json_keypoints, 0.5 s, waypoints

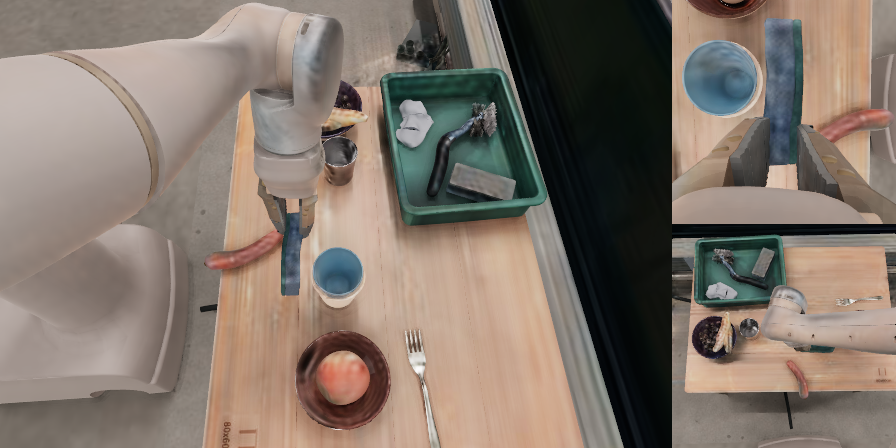R 458 -27 152, -2 -27 -96, -100 7 0, 20. Camera 502 -329 754, 4 45 -89, 100 -7 0
{"arm": {"points": [460.8, 5.5, 267.1, 478.3, -28.7, 151.7, 438.7, -26.1, 151.7]}}

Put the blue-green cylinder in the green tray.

{"arm": {"points": [484.7, 23.0, 302.4, 494.1, -10.2, 187.0, 474.1, -10.0, 187.1]}}
